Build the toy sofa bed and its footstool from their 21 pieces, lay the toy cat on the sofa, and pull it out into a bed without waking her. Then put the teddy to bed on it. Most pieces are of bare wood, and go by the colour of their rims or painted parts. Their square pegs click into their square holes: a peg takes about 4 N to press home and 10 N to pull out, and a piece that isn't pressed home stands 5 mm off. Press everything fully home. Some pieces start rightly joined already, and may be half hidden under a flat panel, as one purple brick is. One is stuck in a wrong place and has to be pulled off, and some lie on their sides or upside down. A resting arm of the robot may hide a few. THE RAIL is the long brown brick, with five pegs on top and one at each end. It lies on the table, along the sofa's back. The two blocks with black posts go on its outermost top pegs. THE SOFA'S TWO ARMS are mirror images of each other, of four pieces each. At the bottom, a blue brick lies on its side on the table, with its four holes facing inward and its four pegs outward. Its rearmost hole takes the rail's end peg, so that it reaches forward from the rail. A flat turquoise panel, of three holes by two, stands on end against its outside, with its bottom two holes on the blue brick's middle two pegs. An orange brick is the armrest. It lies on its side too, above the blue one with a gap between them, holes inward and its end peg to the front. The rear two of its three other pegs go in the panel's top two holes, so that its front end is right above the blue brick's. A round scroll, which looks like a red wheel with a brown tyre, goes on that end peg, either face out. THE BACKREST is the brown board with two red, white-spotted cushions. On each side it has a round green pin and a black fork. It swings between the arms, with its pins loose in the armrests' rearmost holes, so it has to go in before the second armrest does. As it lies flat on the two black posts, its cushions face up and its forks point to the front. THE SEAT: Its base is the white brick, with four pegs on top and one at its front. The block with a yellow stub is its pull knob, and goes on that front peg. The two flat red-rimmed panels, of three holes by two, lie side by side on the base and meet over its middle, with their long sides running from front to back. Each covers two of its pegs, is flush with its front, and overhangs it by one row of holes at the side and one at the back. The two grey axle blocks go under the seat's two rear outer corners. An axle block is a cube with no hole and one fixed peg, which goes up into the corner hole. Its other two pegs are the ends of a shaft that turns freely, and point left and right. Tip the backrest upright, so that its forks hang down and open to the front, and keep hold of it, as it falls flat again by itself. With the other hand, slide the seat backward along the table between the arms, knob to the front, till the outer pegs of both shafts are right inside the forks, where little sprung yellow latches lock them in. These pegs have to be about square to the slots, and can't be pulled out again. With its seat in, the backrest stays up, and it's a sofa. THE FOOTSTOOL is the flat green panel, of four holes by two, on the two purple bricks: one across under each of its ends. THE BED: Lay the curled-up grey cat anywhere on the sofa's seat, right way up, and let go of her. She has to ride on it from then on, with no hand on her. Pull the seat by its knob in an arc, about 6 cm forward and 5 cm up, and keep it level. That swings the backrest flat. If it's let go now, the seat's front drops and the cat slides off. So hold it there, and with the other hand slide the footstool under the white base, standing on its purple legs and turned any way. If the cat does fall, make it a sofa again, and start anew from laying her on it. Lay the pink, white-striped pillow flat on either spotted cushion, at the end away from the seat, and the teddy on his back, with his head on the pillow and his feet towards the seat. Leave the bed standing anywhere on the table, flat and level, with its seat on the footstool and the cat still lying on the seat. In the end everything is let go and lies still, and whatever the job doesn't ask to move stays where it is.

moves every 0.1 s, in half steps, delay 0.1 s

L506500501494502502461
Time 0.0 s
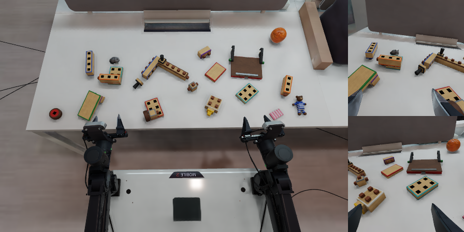C569 R583696325484516598598512514088 L438692327498511599599489504088

L508498501489504506461
L514494502483508511476
L517492502478510515494
L521494504473514517500
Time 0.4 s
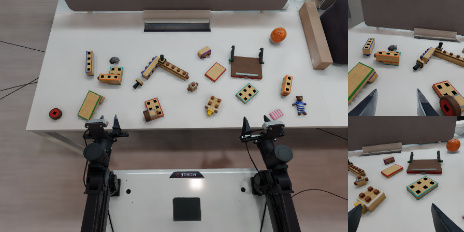C569 R583696325484516598598512514088 L440692327501520598600492501050

L522496505469514519500
L523496507469518522500
L522498508470518524500
L525500508470518524500
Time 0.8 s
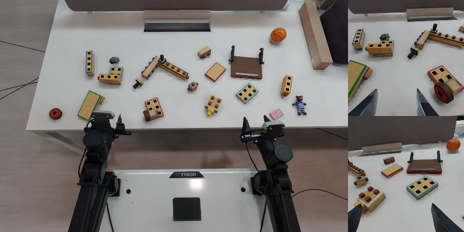C569 R583696325484516598598512514088 L445692328507539592600503491049

L525500508471520521500
L522500511472520523500
L526502510472522523500
L529504510474522521500
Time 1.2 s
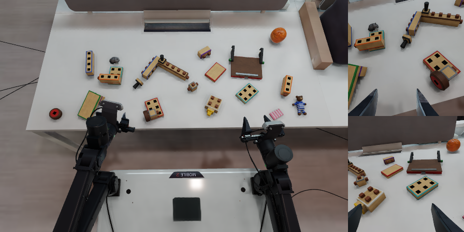C569 R583696325484516598598512514088 L450692330512557581596513477049

L526506510474522521500
L524508511474522521500
L524508511474524521500
L526510510474526521500
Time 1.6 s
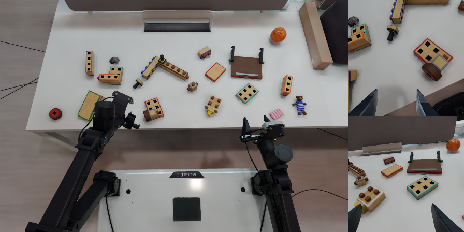C569 R583696325484516598598512514088 L456694333515573567590518460049

L529512510474526521500
L530514509475526520500
L529516507475526520500
L528518506475526520500
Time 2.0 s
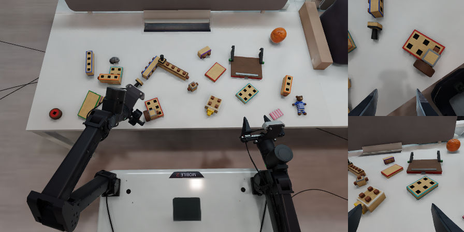C569 R583696325484516598598512514088 L462697336516585551579520442049

L528520506475528520500
L528522506475528520500
L529522505475528520500
L528524500474530519500
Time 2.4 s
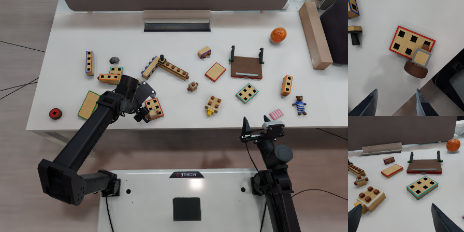C569 R583696325484516598598512514088 L468701338513593534565517426049

L528526500474530519500
L529528497474530519500
L529528495475528517500
L514518492484520513500
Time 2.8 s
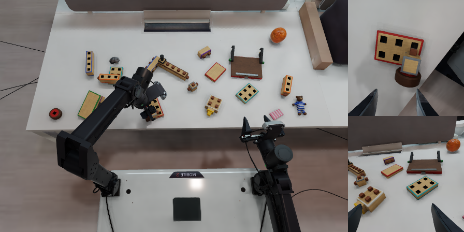C569 R583696325484516598598512514088 L475707339508598516549510414049

L508514491486516511500
L511514494488514510500
L512518493486514508500
L507510492489512506500
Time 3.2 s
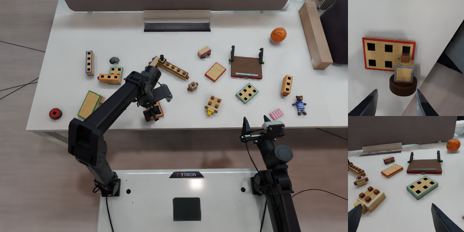C569 R583696325484516598598512514088 L478711339504600507540505409049

L502508493492508506500
L501510492494506505500
L501512492494506505500
L501512494495506504500
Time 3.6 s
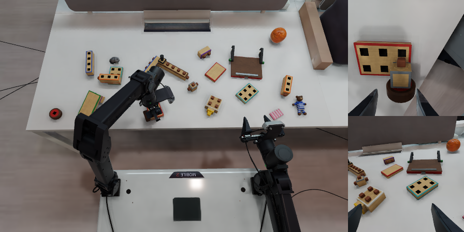C569 R583696325484516598598512514088 L479713338502600503536502407049

L501512494495506504500
L499506496
L499502496
L499500496
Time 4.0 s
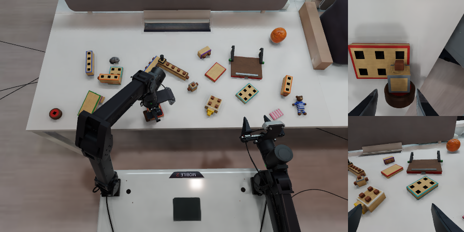C569 R583696325484516598598512514088 L479715338501600501534501406049

L499500496
L499498496
L498498494
L496498495
L497498497
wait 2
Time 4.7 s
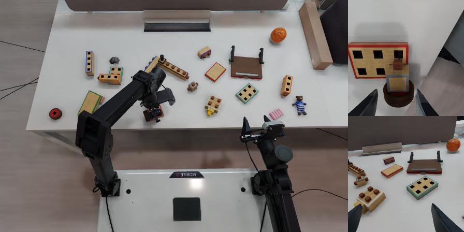C569 R583696325484516598598512514088 L479715337500600501534501406049

hold
L500516500
L500530500
L500526500
L501524502
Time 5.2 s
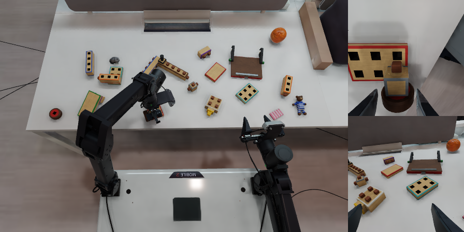C569 R583696325484516598598512514088 L479718337500600500533500406049

L500524503
L500528503
L500524503
L500520503
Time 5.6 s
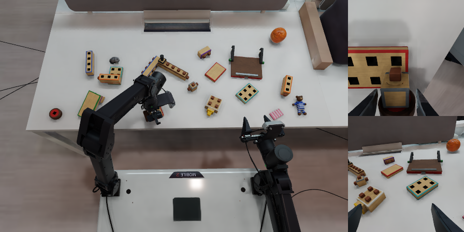C569 R583696325484516598598512514088 L479722337500600500533500406049

L498516501
L498516501
L498518501
L498516501
